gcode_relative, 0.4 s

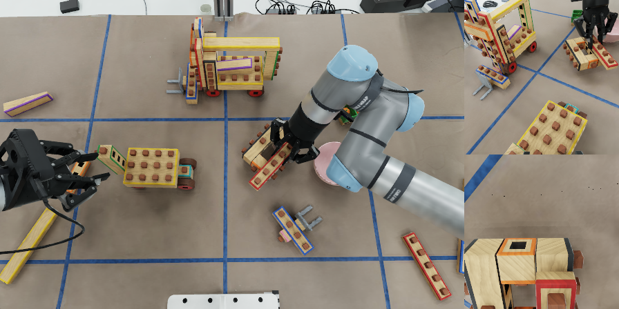R 451 -153 72, -26 32 -91, -70 -71 -5, 32. L 376 244 233, 42 -52 -74, -84 -53 -10, 47. Camera 186 -21 805, 35 -1 -94, -2 -100 0

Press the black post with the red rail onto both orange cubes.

T1 G91 G1 X0.3 Y-0.3 Z-14.1 A0.0 B-0.2 C0.1 S0.1
T2 G91 G1 X-5.4 Y90.4 Z-89.7 A0.3 B4.7 C18.6 S47.0
